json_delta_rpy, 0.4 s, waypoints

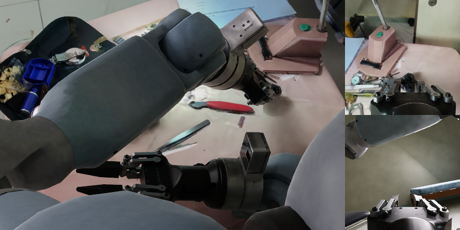R 355 212 138, 16 96 21, 97 -12 -19, 32. L 514 -129 32, 24 -59 -77, -96 -23 -13, 32. Camera -71 226 848, 57 -18 -80, -27 -96 2

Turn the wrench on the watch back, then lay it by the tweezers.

{"right": {"position": {"x": 0.1, "y": -0.2, "z": -0.4}, "rotation": {"roll": -0.1, "pitch": -0.1, "yaw": 0.1}, "grip": 0.30}, "left": {"position": {"x": -11.3, "y": 127.6, "z": 78.5}, "rotation": {"roll": -12.9, "pitch": 14.6, "yaw": 12.1}, "grip": 0.17}}
